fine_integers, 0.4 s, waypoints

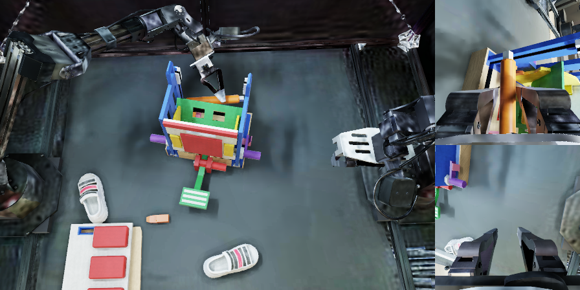R 2 -273 183, 0 29 -96, 4 -96 -29, 29. L 208 -32 101, -69 -49 -53, -60 -1 80, 19. Camera -231 -17 837, 39 0 -92, -3 -100 -1
244,-27328,18314,-28422,-512,-126,2896,20841,-3175,10089,17135,-12995,-3529,1901

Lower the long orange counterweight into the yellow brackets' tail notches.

249,-27321,18334,-28417,-503,-108,2960,19091,-2740,9884,16887,-13502,-3907,0
